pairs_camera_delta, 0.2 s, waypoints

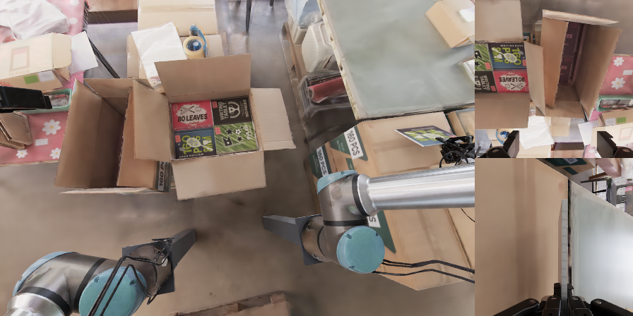R 848 -73 810, -16 -57 80, -4 -81 -58, 6. L -379 -93 337, -14 -22 96, -99 12 -12, 87. Camera 850, 7 -25 -96

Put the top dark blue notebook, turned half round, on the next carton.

R: position x=+4 y=+7 z=+20 rotation rx=+0.0 ry=-0.2 rz=+0.4 grip=+16
